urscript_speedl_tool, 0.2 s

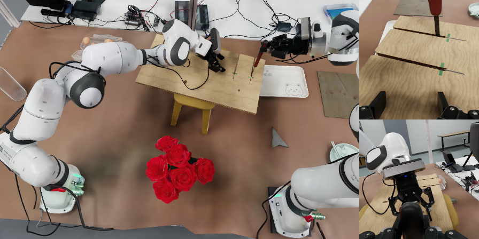R 374 793 739, -92 31 22, 27 13 95, 31. L 225 939 763, 74 67 0, -1 0 -100, 71. Camera 1196, 2 90 44, 100 -2 0

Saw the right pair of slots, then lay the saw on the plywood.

speedl(in_tool([0.143, -0.055, -0.045, -0.08, -0.01, -0.23]), a=5) # right
rq_move(255) # right
speedl(in_tool([0.000, 0.000, 0.000, 0.00, 0.00, 0.00]), a=5) # left
rq_move(52) # left
